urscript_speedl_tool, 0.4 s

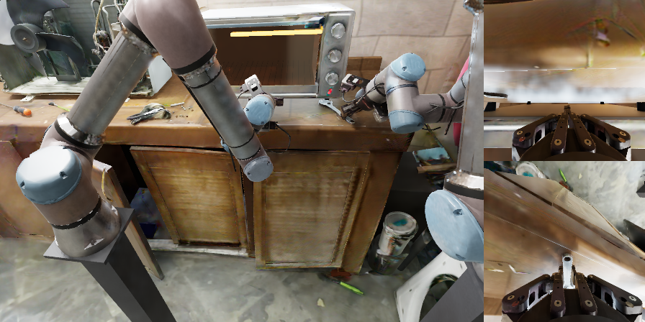R 338 558 876, -23 78 58, -93 0 -37, 21. L 58 525 960, 13 38 92, -99 -1 14, 0. Camera 577, -5 65 76, 100 7 0

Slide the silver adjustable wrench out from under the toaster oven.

speedl(in_tool([0.016, -0.001, -0.029, 0.00, 0.00, 0.00]), a=5) # right
rq_move(255) # right
speedl(in_tool([0.001, 0.002, -0.001, 0.00, 0.00, 0.00]), a=5) # left
rq_move(255) # left
